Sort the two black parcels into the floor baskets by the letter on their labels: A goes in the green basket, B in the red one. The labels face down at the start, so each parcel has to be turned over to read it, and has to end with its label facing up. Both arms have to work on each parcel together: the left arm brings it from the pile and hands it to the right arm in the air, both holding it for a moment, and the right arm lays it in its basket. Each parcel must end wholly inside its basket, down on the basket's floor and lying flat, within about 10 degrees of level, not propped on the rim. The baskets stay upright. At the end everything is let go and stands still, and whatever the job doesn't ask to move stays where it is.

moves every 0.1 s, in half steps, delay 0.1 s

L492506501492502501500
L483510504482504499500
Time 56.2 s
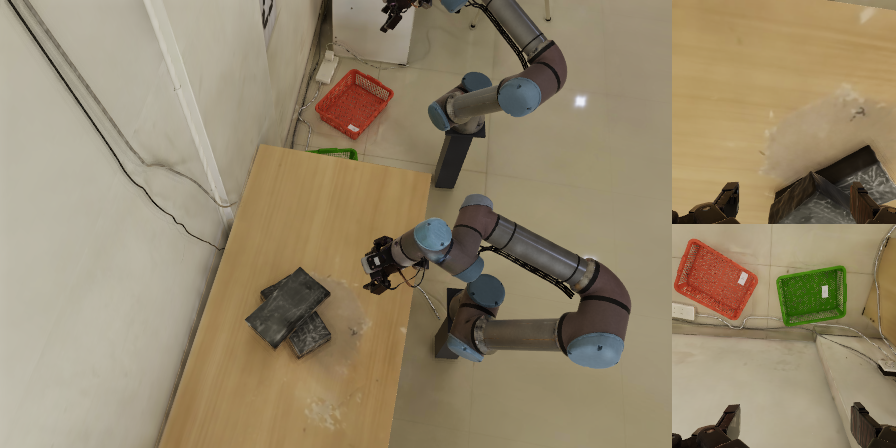C563 R539863633452587504489499401088 L520864399453588504490499400088

L463522507462508501500
L446532510441512500500
L427540516421516503500
L414546520406518505500
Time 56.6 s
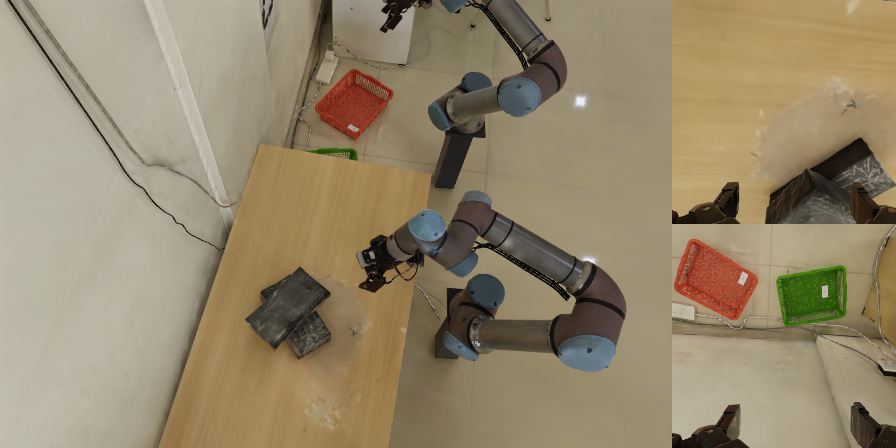C563 R539863633452587504489499401088 L516867399453588493488486402088

L406548523396520505500
L403548527390522506500
L403548528388524508500
L405546531387524510500
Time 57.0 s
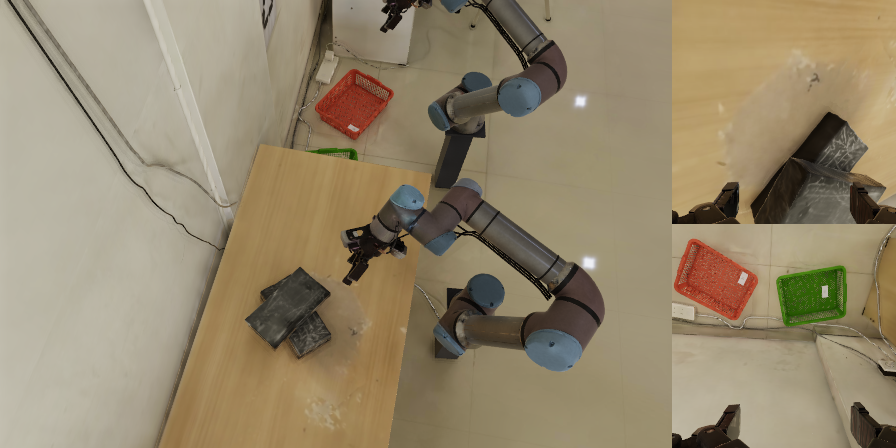C563 R539863633452587504489499401088 L504874401449575458480442421088

L409542531391524511500
L415540532398524510500
L429532528416522508500
L442526524432518506500
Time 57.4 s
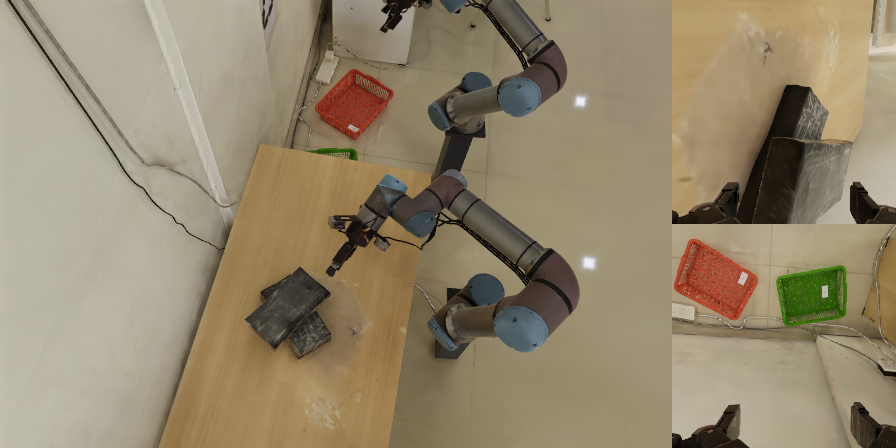C563 R539863633452587504489499401088 L494879404443552437478416451088

L461518519455512504500
L476512513473508502500
L487506508486504502500
L493504505492502501500
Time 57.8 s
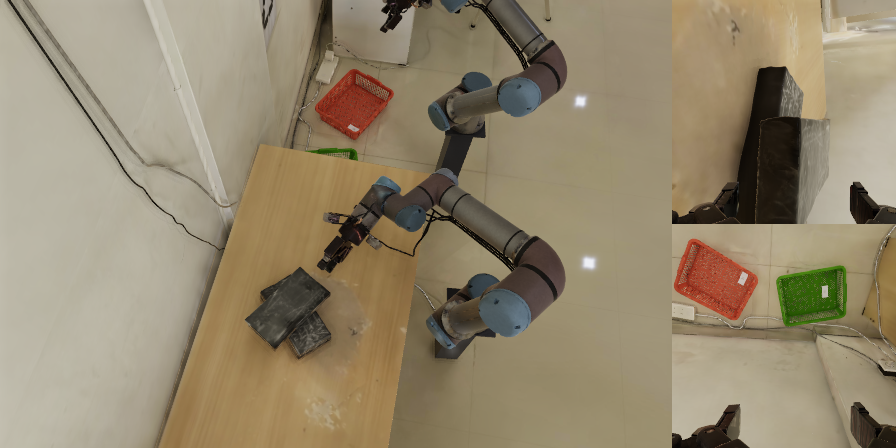C563 R539863633452587504489499401088 L489881406438536430477407472088

L498502502
hold
hold
hold
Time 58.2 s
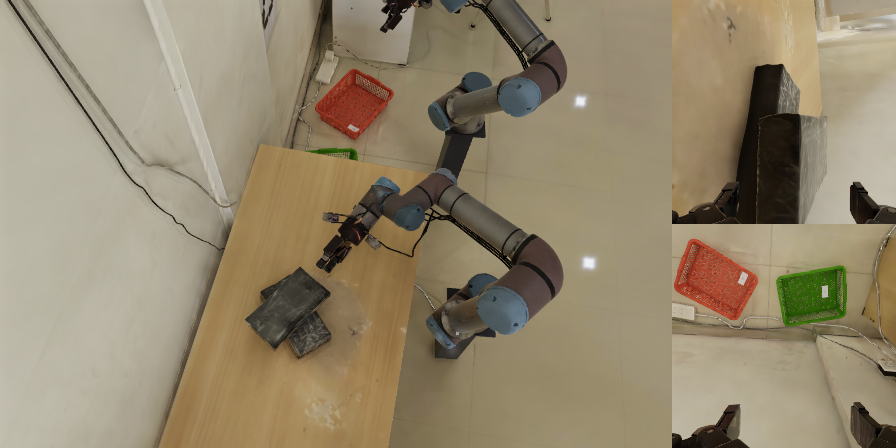C563 R539863633452587504489499401088 L488881406437534430477406475088

hold
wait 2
L490506488
L479512475
L462522454
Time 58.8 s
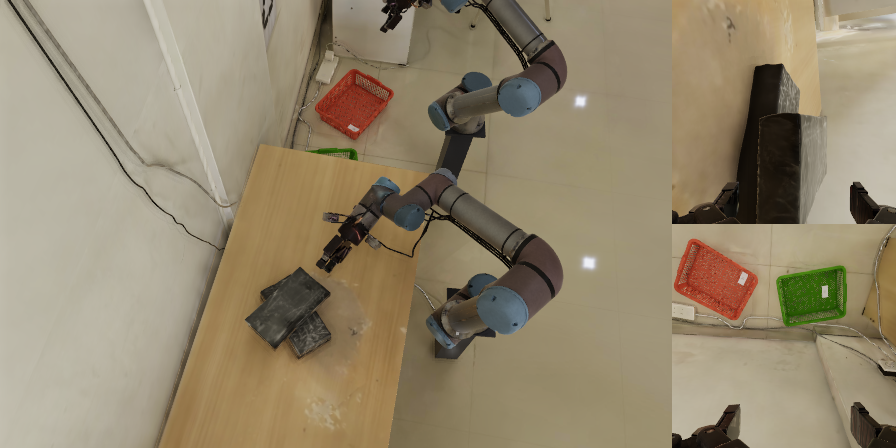C563 R539863633452587504489499401088 L488882406437534430477406475088

L449530436
L444534427
L442534425
L449530434
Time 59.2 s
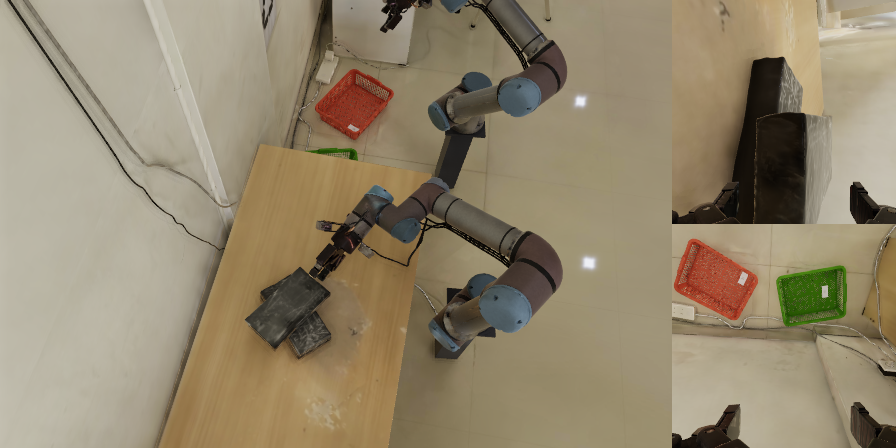C563 R539863633452587504489499401088 L482886399437534430477406475088

L456524443
L469512459
L480502473
L488482484496502497493
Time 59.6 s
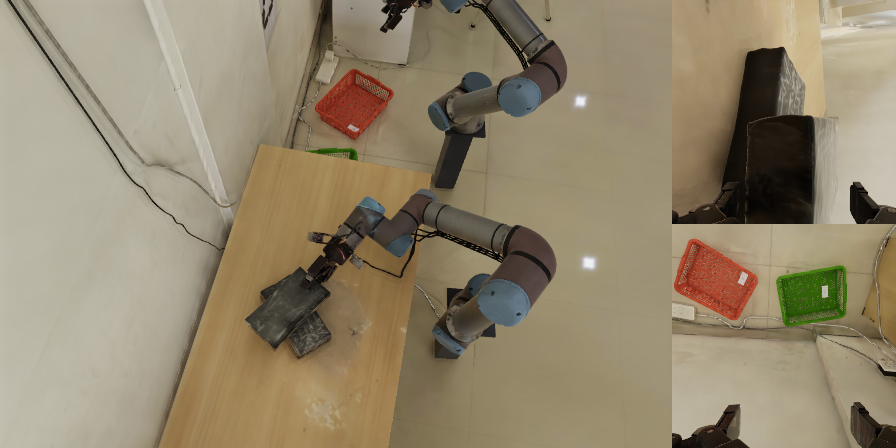C563 R539863633452587504489499401088 L477888393437534430477406475088

L493466493493502495493
L494450497491502493480
L494436501489502490480
L494438501489502490460
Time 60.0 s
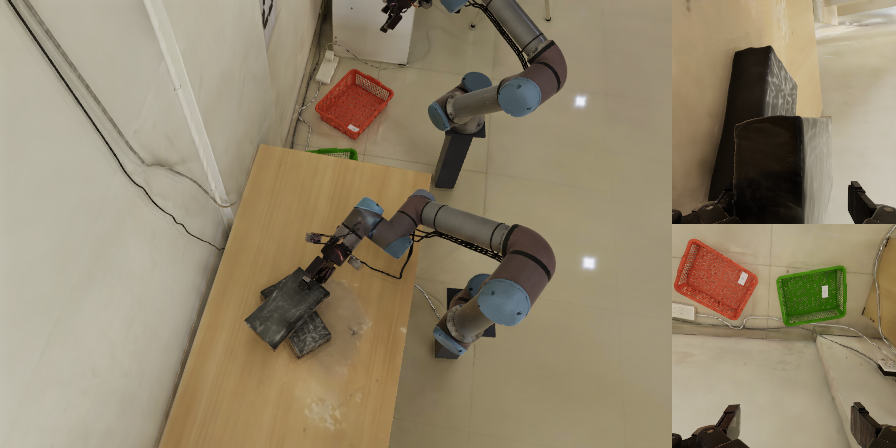C563 R539863633452587504489499401088 L476885392437534430475406477083

L496442501491502493460
L496456499493502495460
L498468500496502497460
L498480500498500498460
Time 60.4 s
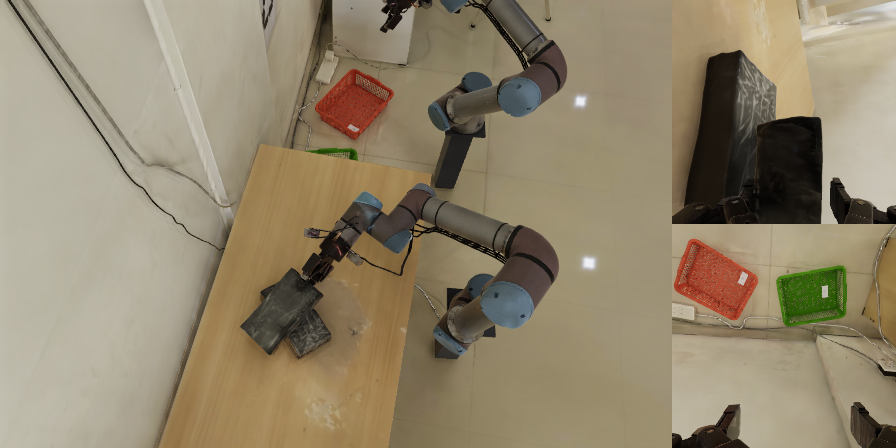C563 R539863633452587504489499401088 L475879393438533429471406482055

L498486498498500500460
L500490498500500500460
L500494498500500500460
L500494498
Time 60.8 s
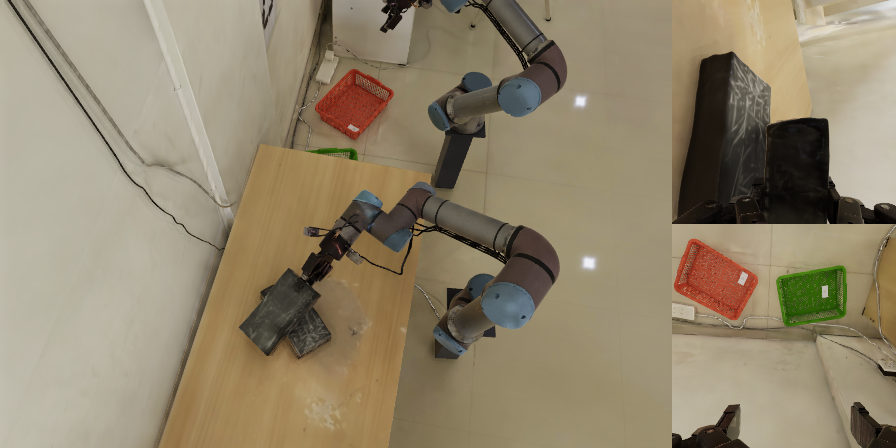C563 R539863633452587504489499401088 L475877393438533429471406482049

hold
hold
hold
hold
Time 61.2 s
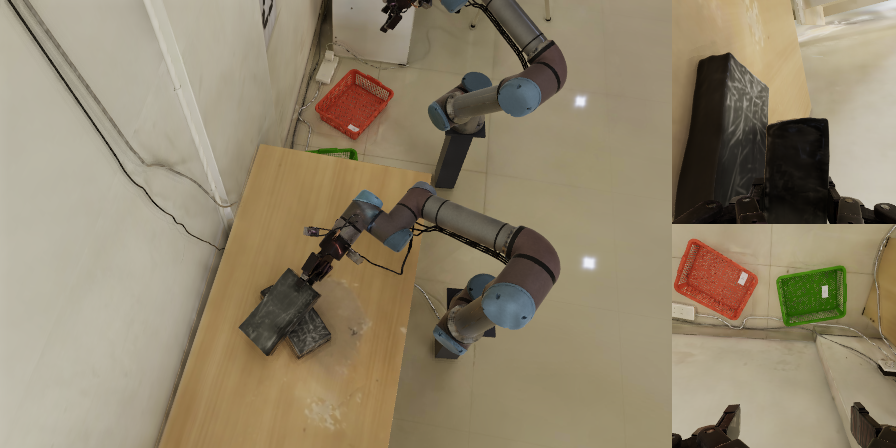C563 R539863633452587504489499401088 L475877392438533429471406482049

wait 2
R496498483498494500500 L500486502
R491496464494486501500 L501468504
R483492425488470500500 L511434524507506495490
R473486391482458501500 L520406541513512492490
R464480353476442501500 L538384576527524482490
R459476324471432502500 L552372604536532475490
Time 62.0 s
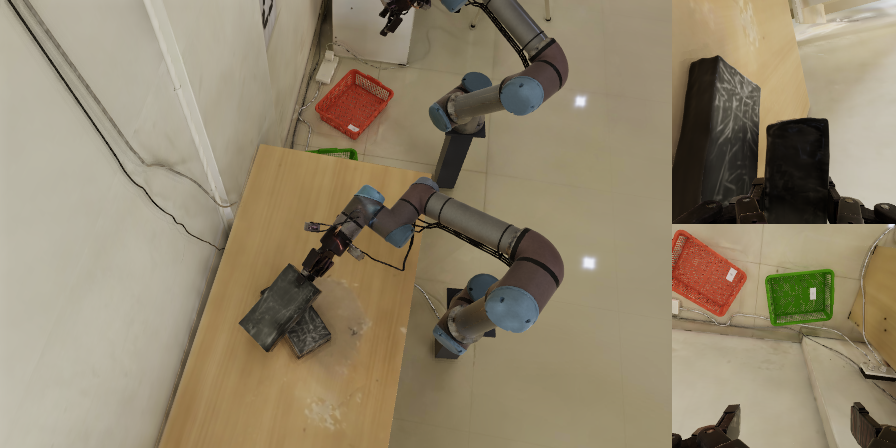C563 R537862625452587496499495400088 L476870395437536431469407481049

R455474304467422501500 L566372631546540464490
R455472292464418501500 L576374648551544457490
R456470286461414503500 L586390662558546448490
R457468282461412503500 L593406669563548440490
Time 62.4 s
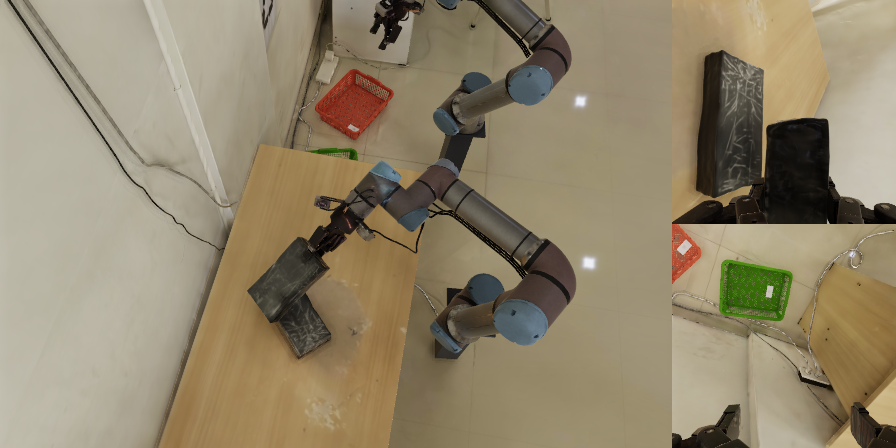C563 R531859599458584466534480408088 L484853411435558452450419470049

R459468282461412503500 L597430671568546433490
R459468280461412504500 L598450674571544429490
R461470280461414504500 L597474671571542425490
R461470280459414506500 L593488669572540423490
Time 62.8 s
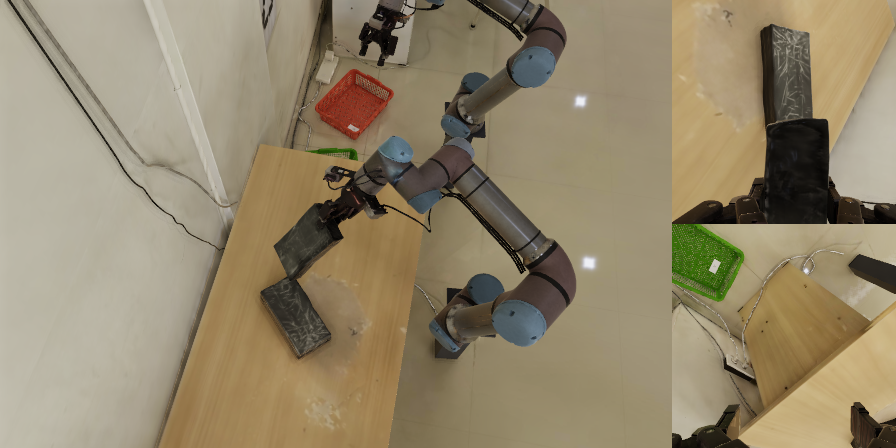C563 R527856576472577443561469428088 L494846429446582479427443462049

R463472280459418506500 L589500666572538423490
R465472281459420506500 L586504664574538422490
R465474281460422508500 L582504663574538422490
R465476281460426508500 L578502663574538422490
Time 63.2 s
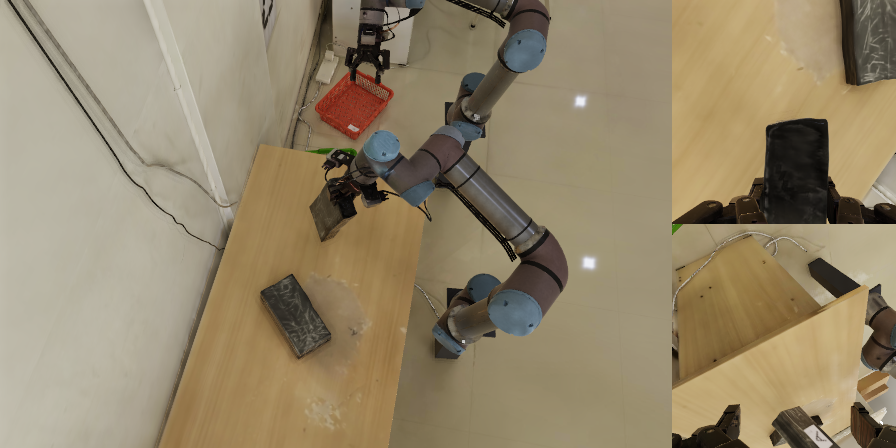C563 R522852550494565425583461460088 L505846449475596513408481464049

R467478293464432509500 L569498653569536427490
R469480306466438509500 L562494644564534432490
R476484341473450508500 L550490618552528445490
R480488370477460507500 L539490596543524456490
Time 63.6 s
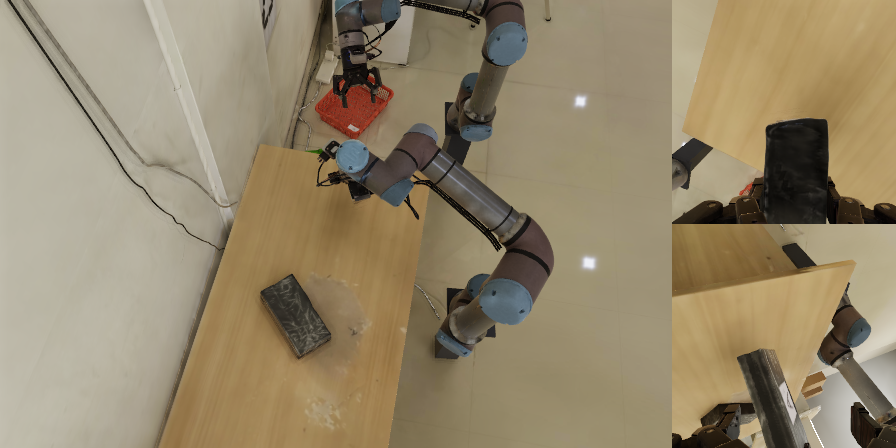C563 R517849523518552416592461495088 L515847470513589544404523482049

R488494413485472504500 L525492564529516470490
R492496446492484503500 L514496540517510480490
R496498471496490501500 L507498521510504489490
R498500486 L503500510505502495490
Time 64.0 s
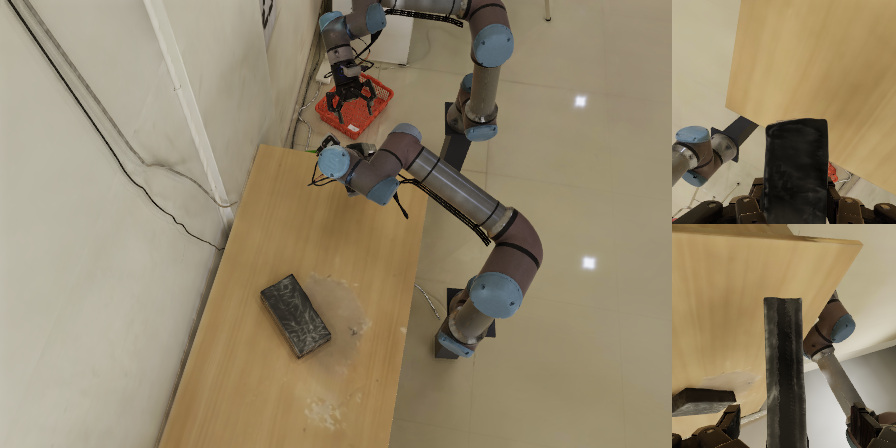C563 R516848513526548416592462507088 L518846477526581552407536491049

R499500494 L501500506
hold
hold
hold
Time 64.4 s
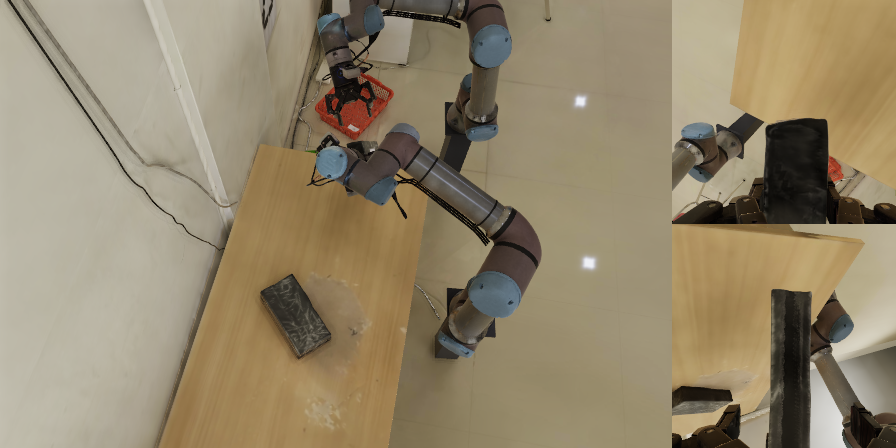C563 R516848512527547416592462509088 L518845478527580554408537492049

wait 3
R506510485
R510522469
R520538446502500500500
R529552427504498501500
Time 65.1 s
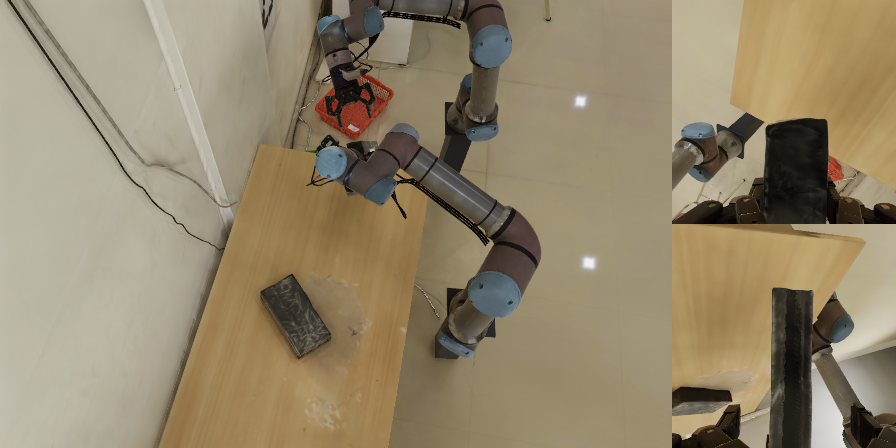C563 R516849510527547416592462509088 L518846478528580554408537492049

R534558418
R535560414504498499500
R531552424504498499485
R528542433502500500485
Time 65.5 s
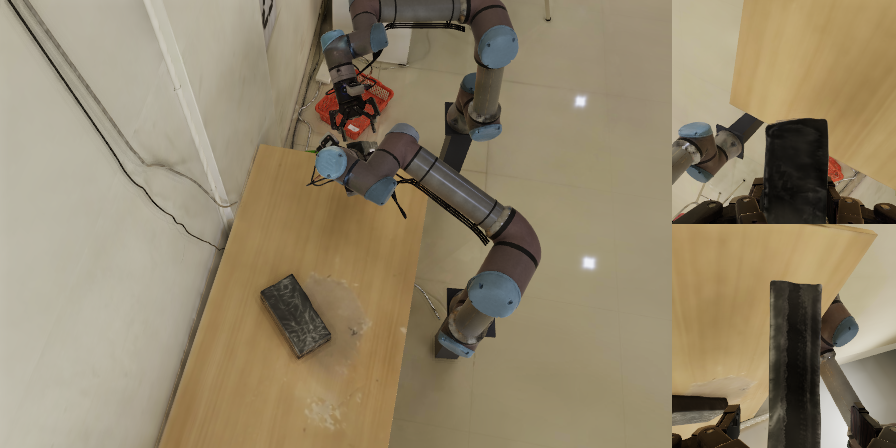C563 R519856501528548417592462509088 L518846478528580553408537492049

R519528452502500500460
R513518467500500500460
R509510481500500500460
R506506489500500500460
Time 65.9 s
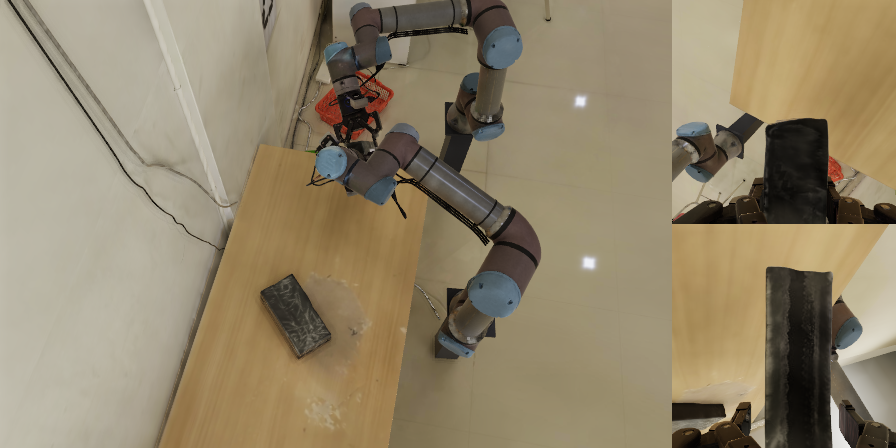C563 R522860495528549417592462509066 L518846478527580553408537492049

R503504494500500500460
R503502496500500500460
R502500498500500500460
R502500498500500500460
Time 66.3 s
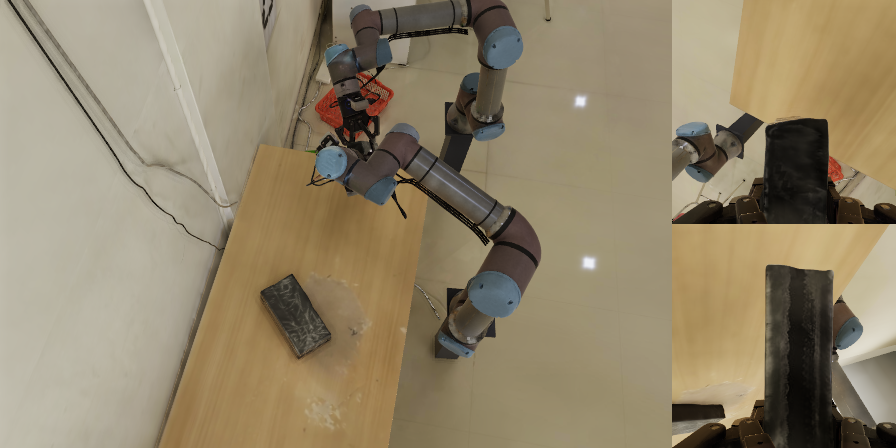C563 R522861494528549417592462509049 L518846478527580553408537492049

hold
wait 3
L500500500500500500539
L498498498500500500539
L494484487500500500539
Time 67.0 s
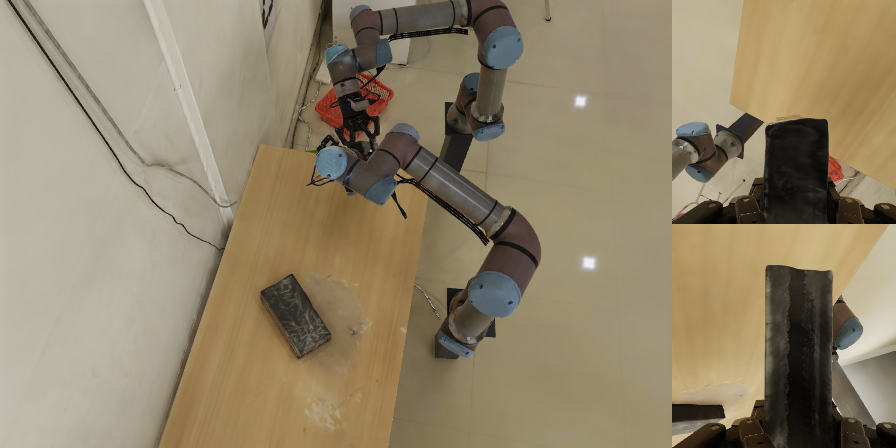C563 R522861494528549417592462509049 L518846478527580553408537492049

L489472476500500500539
R494490515 L493478449500500500539
R489482533 L499490425498500500524
R476472571502506498490 L484524399492496501508
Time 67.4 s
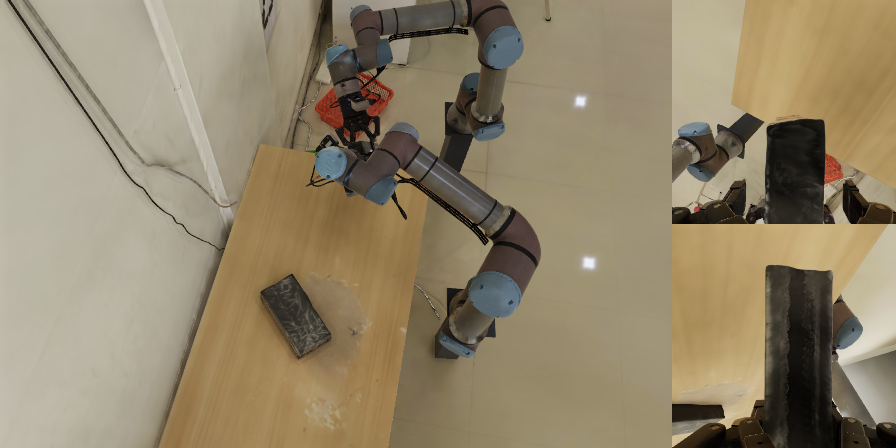C563 R523860494528549417592462509049 L517843474528580553408537492088

R467466606503512494490 L469550378486494502500
R457490643508532485490 L430574369473488506500
R453516671511550477490 L396590366463484507500
R451552685514566470490 L368600366456480508494
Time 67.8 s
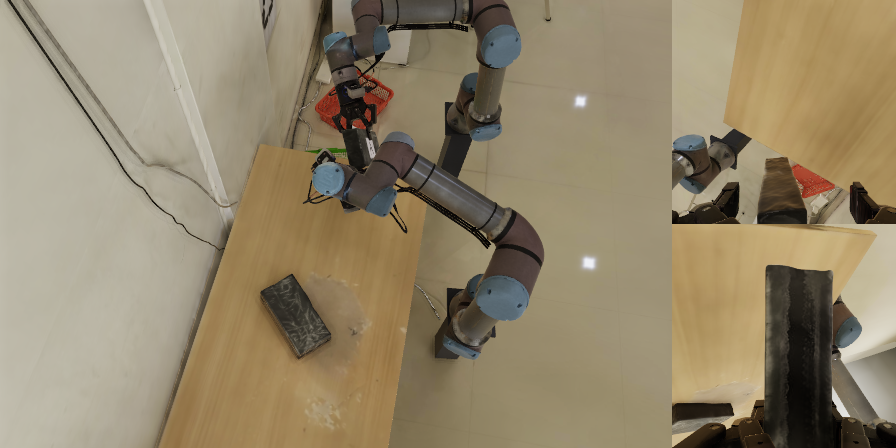C563 R519858505525550417591459503049 L514848462525583550407535488087

R452582691517578466490 L347604367452478509494
R451606687515586464490 L339602366450476509492
R452624681515590464490 L333602367450476511490
R451640669511592463490 L334602365448478511491
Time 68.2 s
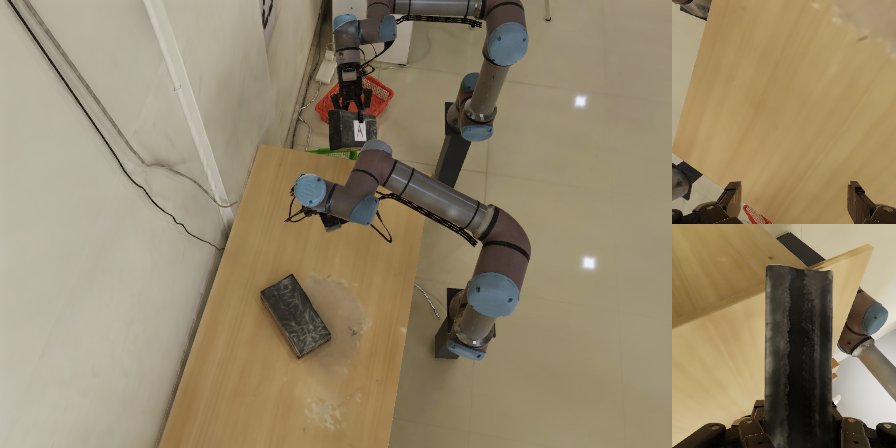C563 R512868530503554416579447469049 L494861445517593533408527472081

R451654661507590463490 L332602365448478511495
R449668644503588462490 L334602365448478511493
R449678632499586464490 L334602365450478511495
R451688616497584463490 L341596370452478509495
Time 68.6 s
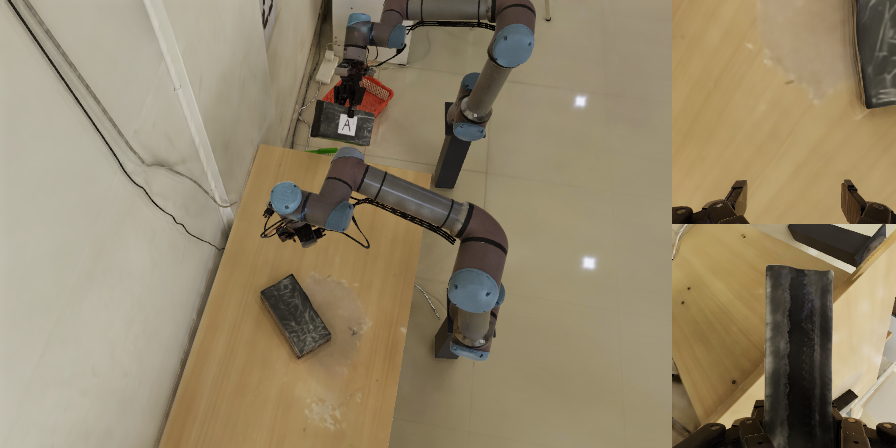C563 R507884546483557420557439444049 L477872431511598516410517460076

R453696604495580465490 L350592377454480510495
R455704590491578464490 L375576397463484507495
R456708583489576466490 L399562417469486506500
R459710573488574468490 L431542444479492503500
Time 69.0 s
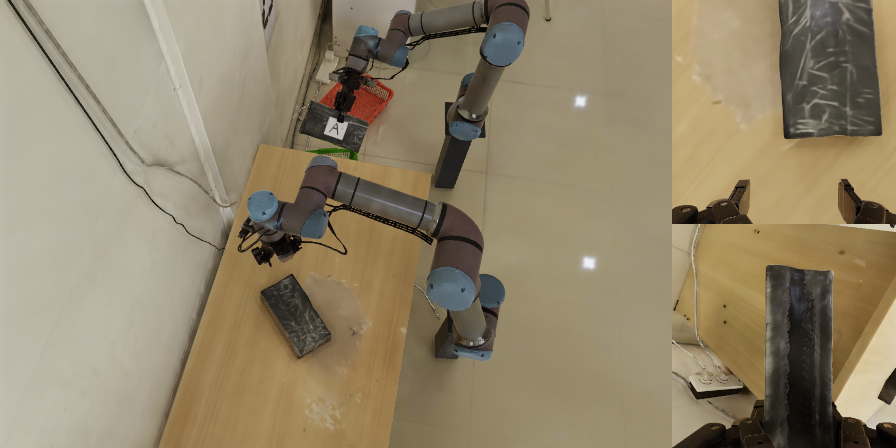C563 R500911561464560429521431431049 L457884415507600496413504450071

R460712567486572468490 L459528464488494502500
R465714562486572470490 L477516478494496501500
R467716560486572472490 L488510488
R471718559485572476490 L493506493
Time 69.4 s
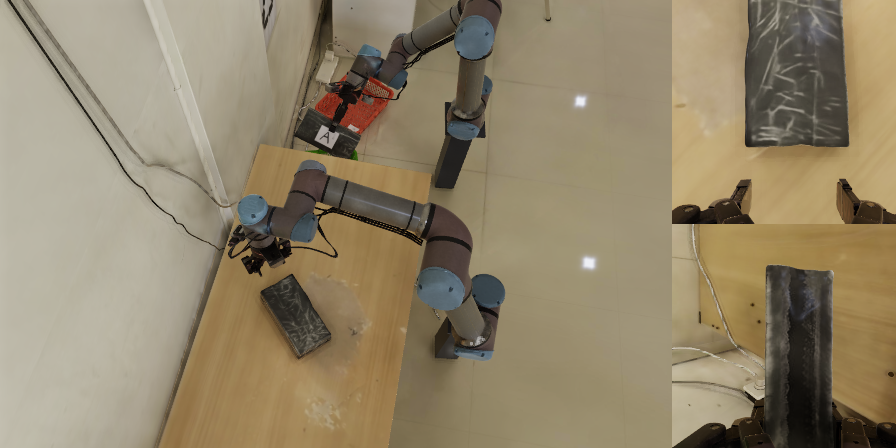C563 R495933568453562437495427432049 L453886412506599492414501448070

R473718559487574478490 L495504495
R477718561486574482490 L497502495
R479718564486576484490
R484716566486578488490
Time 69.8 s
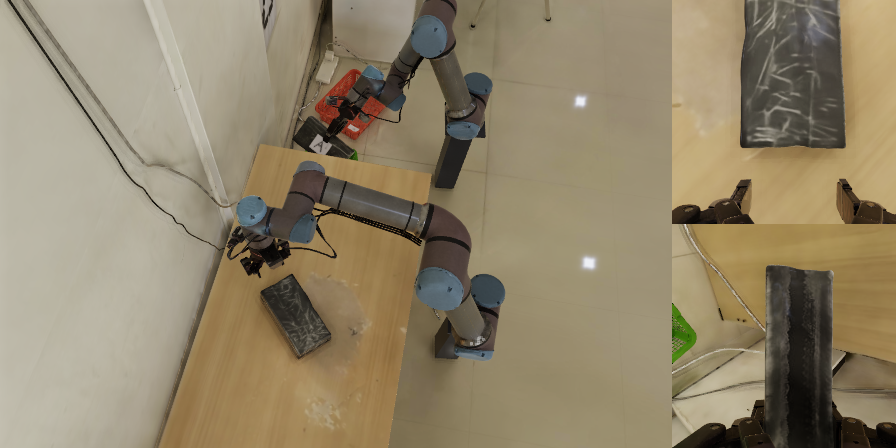C563 R491963576441564452465425444049 L452887411506599491415500448070

R488716571485580490490
R489714577483584493490
R493712580482586495490
R497698578482582497490
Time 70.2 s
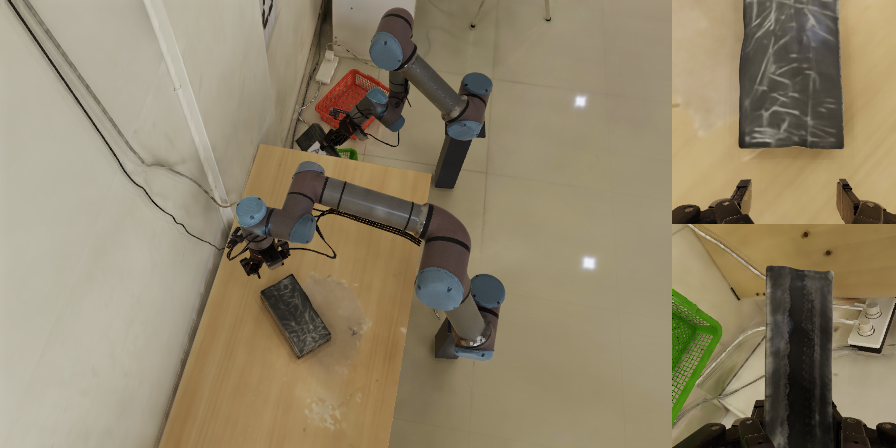C563 R489985583431565467448424461049 L452887411506599491415500448070

R499684577482578499490
R503654565484564500490
R502628555486554502490
R503588539492536501490
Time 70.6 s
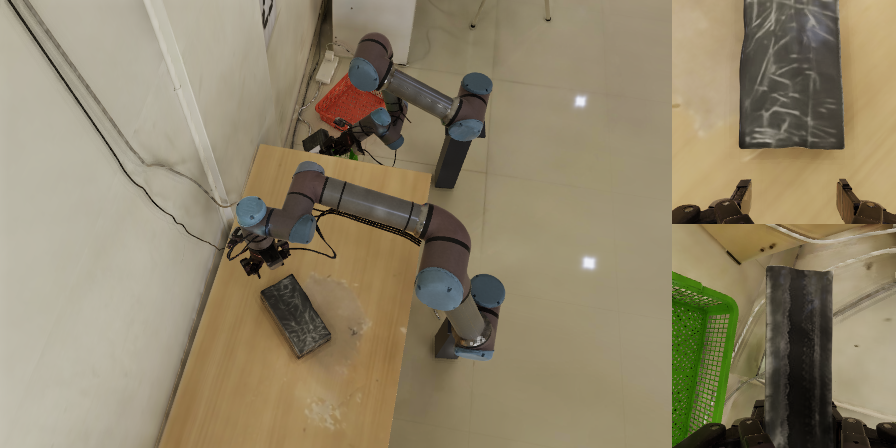C563 R488999592424564486438423485049 L452887411506599491415500448070

R503556525494524501490
R502530514498512500490
R501516508498506500490
R501508504
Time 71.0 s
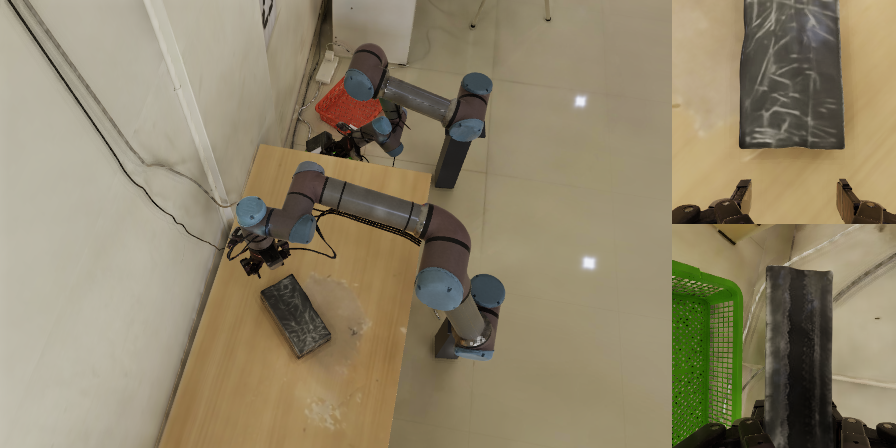C563 R488999596423563494437422495049 L452887411506599491415501448070

R502506502
R502504502
hold
hold
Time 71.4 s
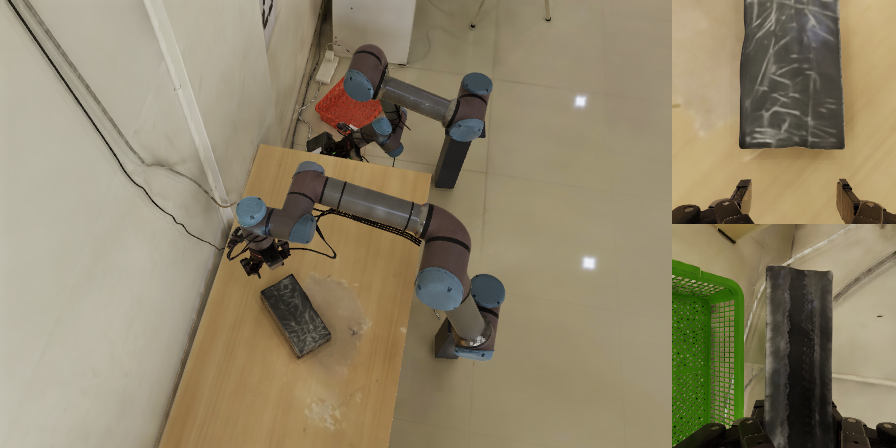C563 R488999596423563494437422496049 L452887411506599491415501448070

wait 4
R502514498 L502516500
R506530499500500502490 L502532498
R514566498499500506490 L505562497
R522598499499500508490 L507588497
R526630500499500508490 L512594488
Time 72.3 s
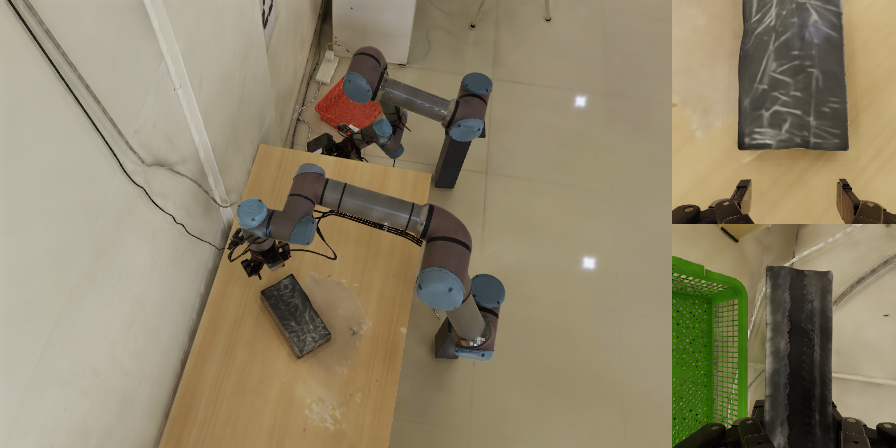C563 R489999596422562494438422496049 L452892411506599491415501448070

R529654498499500508490 L517592480
R524664499499500506490 L526568461500498500500
R520668499 L531544442500494500500
R514662500 L540524417500488500500
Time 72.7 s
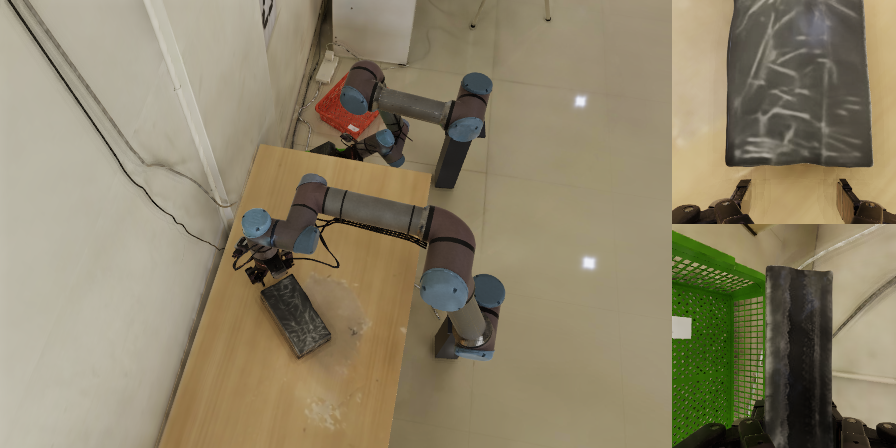C563 R492999596420560494440420496049 L454901409506599491415501448070

R510658499 L547512396500484502500
R506638499 L554506380500478500500
R504620499 L561502371500476500500
R502596498 L565500368500474500500
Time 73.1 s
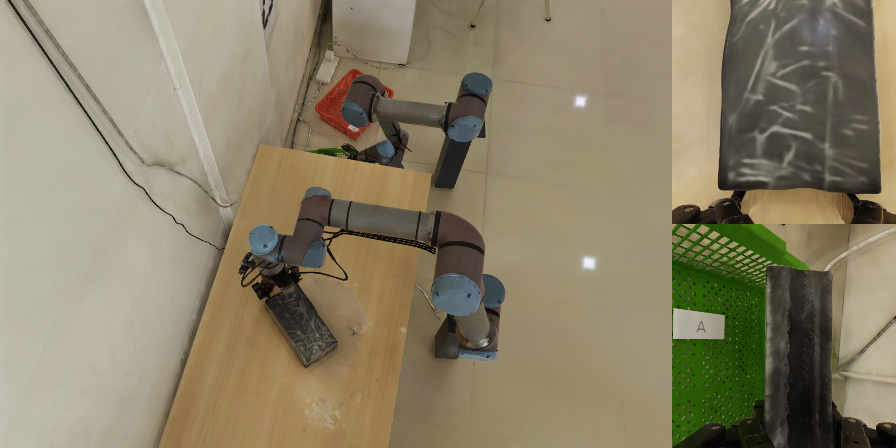C563 R493999596420559494441419496049 L460903396506599492419500442070

R502578500 L570500367500472500500
R498556500500500500520 L575500369500472500500
R496542499500500498520 L579500370500472500500
R494530499502500498540 L583500373500472500500
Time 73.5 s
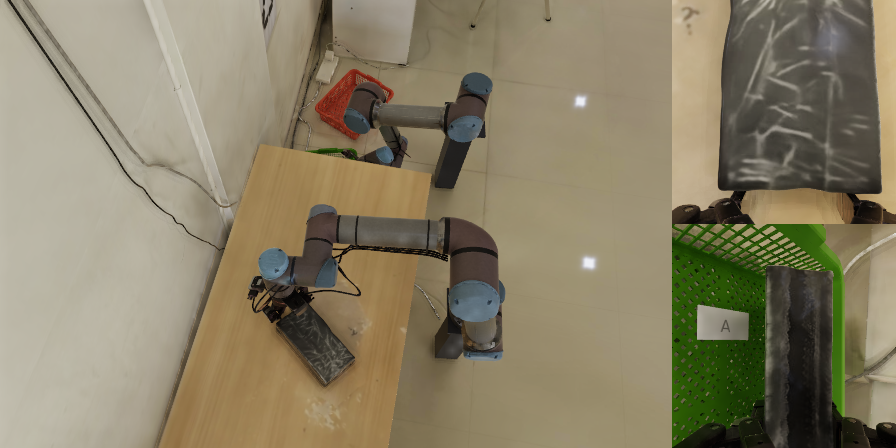C563 R493999596420559494441419496049 L469903380507599492426500433070

R492524499503500496540 L587500373500472500500
R494528499502500488535 L590500378500472500500
R494534499503500480520 L592500378500472500500
R504536499503500468506 L596500382500472500500
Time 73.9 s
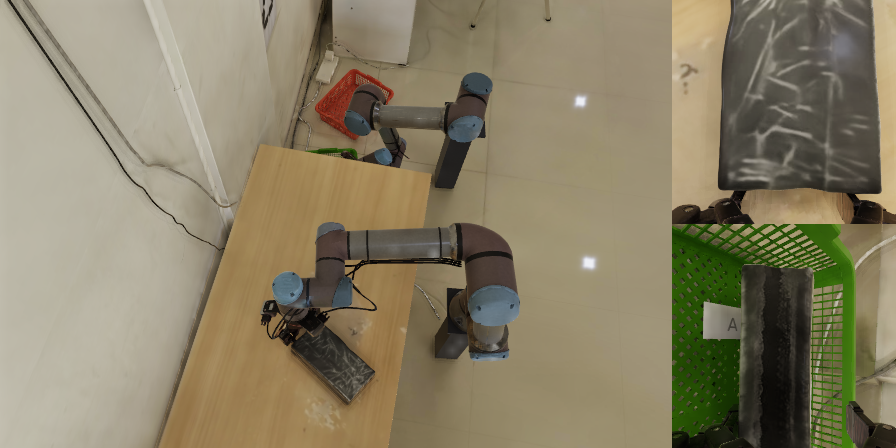C563 R493999596421561494439421495085 L478903367508599493433500426070

R512534500504500460500 L599500385500472500500
R522528501503500454500 L610500397500484500500
R530522500503500450500 L619500406500494500500
R530504502503500450500 L623500419500506500500
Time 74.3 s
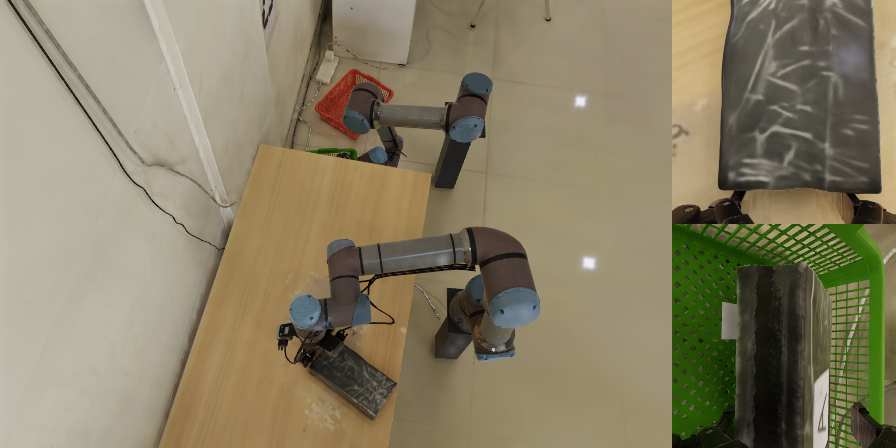C563 R494999596431572495428431495088 L490903353509599494441500419070

R528488502503500450500 L624502425498514500500
R522468501504500456500 L608502439498516500500
R514450500503500462500 L593502447500516500500
R508418499504500472500 L564502463500512500500
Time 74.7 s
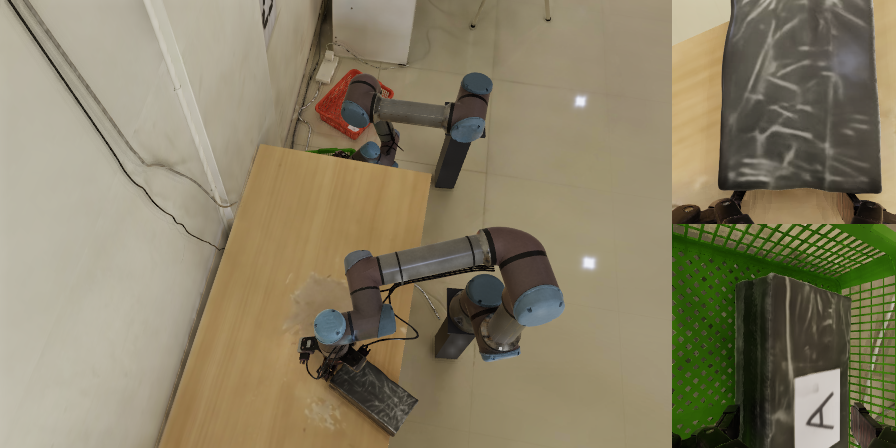C563 R497999597449586496415448494088 L505903343508599493437500422070

R502388498503500482500 L542500476500506500500
R496350497501500492500 L522500487
R494322497 L511500494
R492312499 L507500495
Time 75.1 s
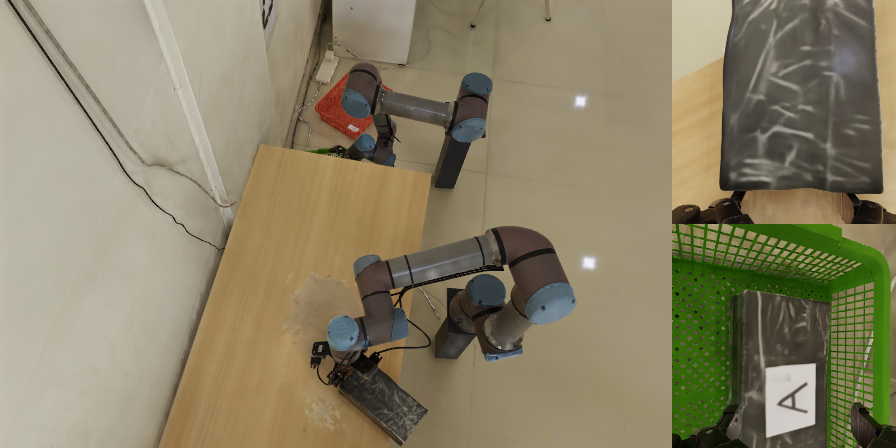C563 R497999597455589497411454493088 L510903341508599493435500424070

R492312499500500502500 L503500496
R494342499
R496370497
R498414498
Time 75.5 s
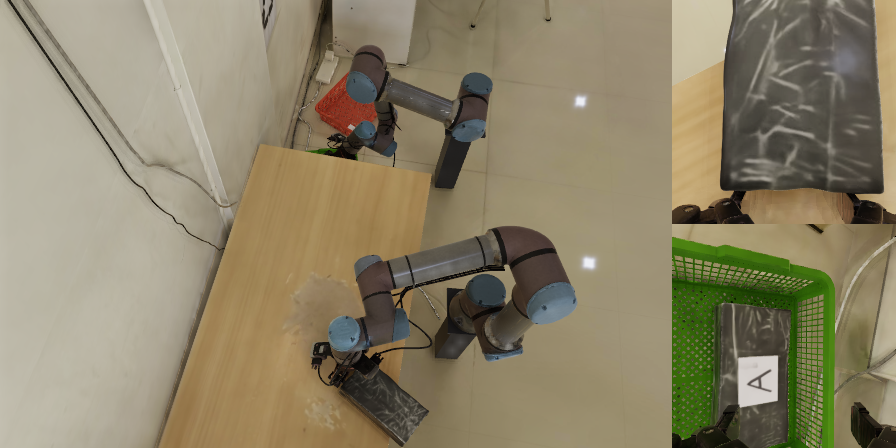C563 R496999597454589497411454493088 L511903340508599493435500424070

R500446498
R500472498
R500486498
R500494498
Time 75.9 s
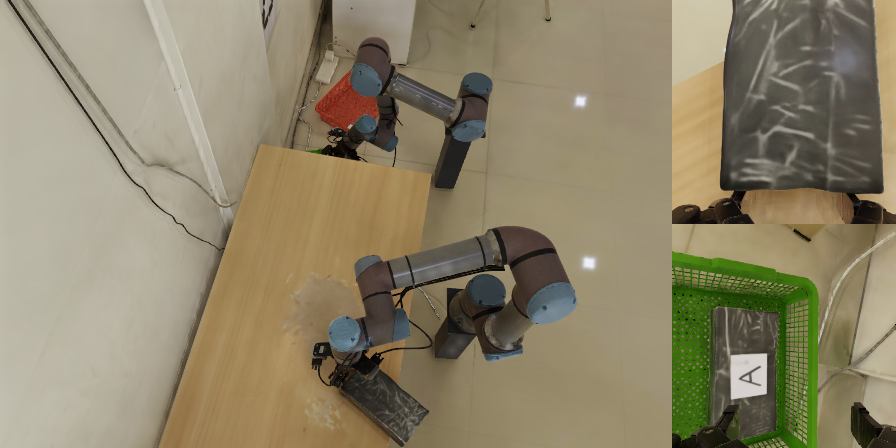C563 R496999597454589497412454493088 L511903340508599493435500424070

hold
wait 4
R501482494500492502500 L497482504
R500462486499484504500 L495464507
R501418468499462506500 L503432508504508503500
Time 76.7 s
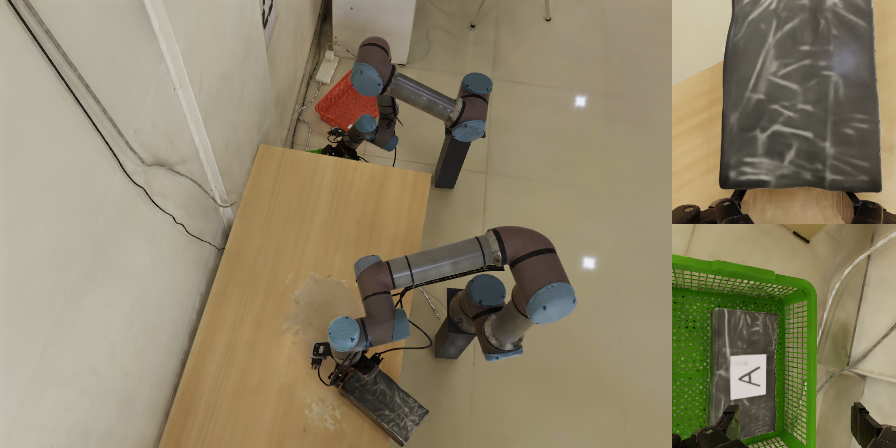C563 R496999596454589496412454493088 L510903340508599493435500424070

R502380456497446508500 L511404508507516505500
R503342438496428512500 L547402495518534515500
R504312428494416513500 L581410481527552522500
R508294418492408517500 L614426468536566529500
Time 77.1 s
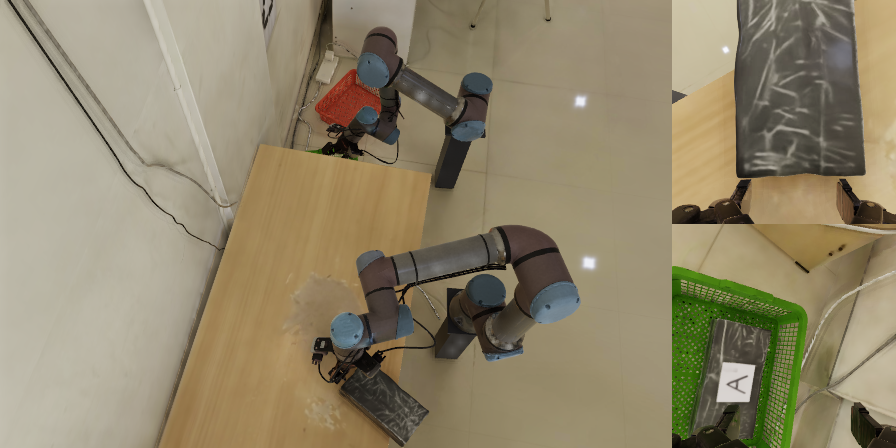C563 R496999591453587486416451476088 L512893341506600496430501429070

R510284415491404521500 L635440461539576536500
R513278413488402525500 L646458456541580540506
R515274411488404527500 L648468455540582544506
R519274410488404531500 L644480454536582548507
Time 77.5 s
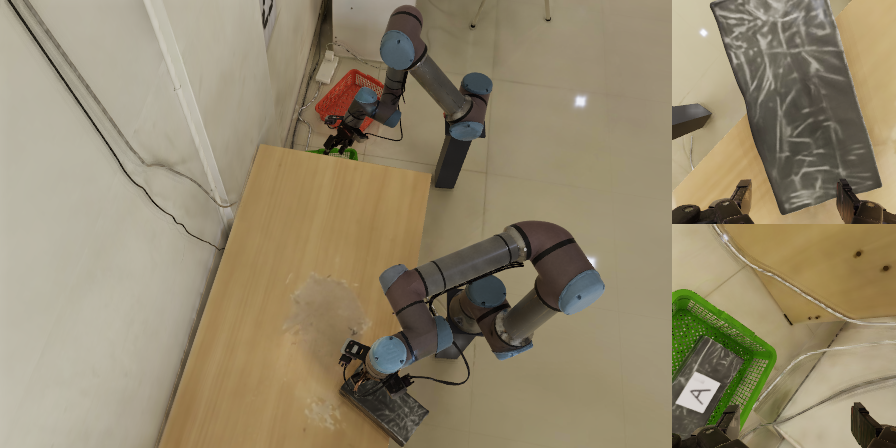C563 R496991581457583464436444448088 L527886336494599513412501453070

R521272410487406534500 L638490453533580549507
R523272410488408539500 L630500452531576553506
R523272410488410541500 L624506451529574555500
R527272411489412545500 L613516447528570559500
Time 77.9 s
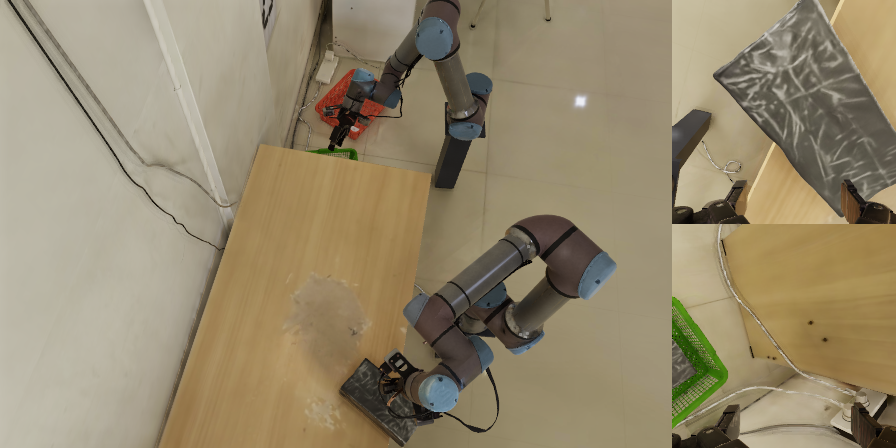C563 R499961568466574442473434430088 L545884330481592534402484487077

R529272411489412545500 L605522442527568563500
R533272412489414547500 L592526436526562570500
R535272412489414549500 L583532431527556577500
R536282416487418549500 L566536423528546585505
